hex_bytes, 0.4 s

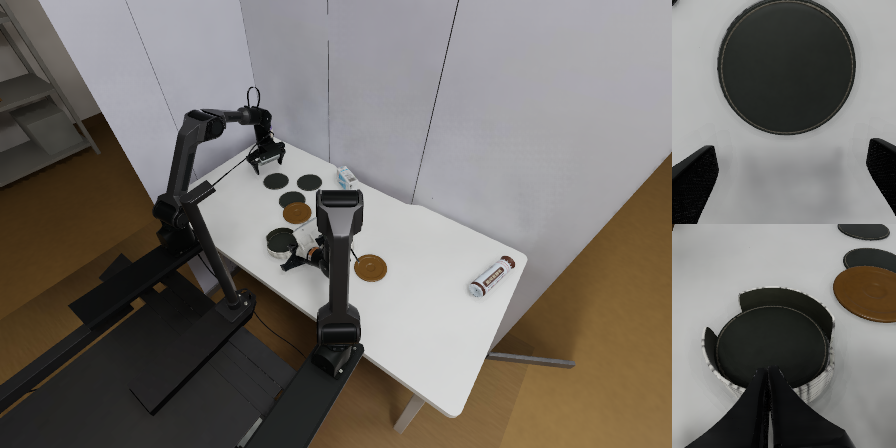R -140 842 657, -62 49 61, 70 0 71, 0. L -271 838 1074, -2 100 1, -78 -1 -62, 99. Camera 890, 0 74 67, 100 0 0

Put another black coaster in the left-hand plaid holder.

800800800800800800FFF81580096D81783E7E2000
